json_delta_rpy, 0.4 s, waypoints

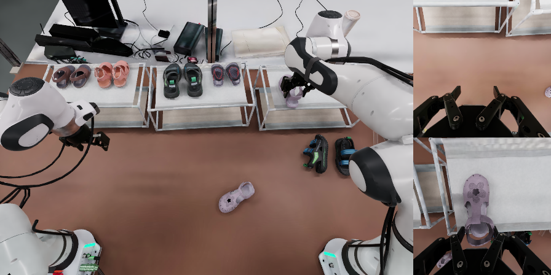R 619 -350 234, -7 -2 -100, 7 -100 2, 75. L 335 438 253, 0 0 -100, 4 -100 0, 83. Camera 6 6 1012, 46 2 -89, 3 -100 0

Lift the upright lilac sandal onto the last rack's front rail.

{"right": {"position": {"x": 1.5, "y": 4.6, "z": -5.9}, "rotation": {"roll": 0.7, "pitch": -1.3, "yaw": -0.5}, "grip": 1.00}, "left": {"position": {"x": 0.1, "y": -0.1, "z": 0.0}, "grip": 0.98}}
